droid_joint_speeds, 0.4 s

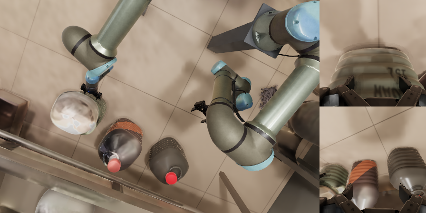R joints 256 -6 127 -255 -99 9, -479 -282 458, -62 30 -72, -43 -90 0, 87. L joints 251 28 50 -204 -82 -11, -710 364 131, -59 4 -80, -8 -100 1, 87. Camera -314 85 1531, -18 -14 -97, 43 -90 5

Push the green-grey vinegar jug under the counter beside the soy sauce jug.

[0.00, 0.00, 0.00, 0.00, 0.00, 0.00, 0.00, 0.00, 0.00, -0.02, 0.02, 0.00, 0.00, 0.01]
